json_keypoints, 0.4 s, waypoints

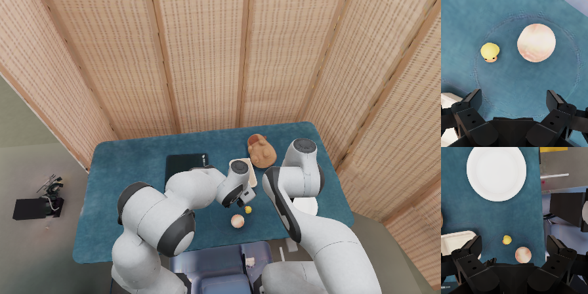R 332 -251 308, 0 -2 -100, -100 -1 0, 85. L 374 -61 106, 0 0 -100, -61 80 0, 85. Camera -110 16 1262, 57 0 -82, 0 -100 0
{"right": {"points": [332.4, -248.6, 428.1, 384.8, -250.5, 308.1, 279.8, -251.0, 308.1]}, "left": {"points": [374.0, -60.8, 225.6, 342.4, -19.3, 105.5, 406.0, -102.8, 105.8]}}

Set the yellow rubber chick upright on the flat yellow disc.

{"left": {"points": [408.3, -120.2, 213.1, 373.6, -80.3, 97.2, 393.9, -163.8, 94.2]}}
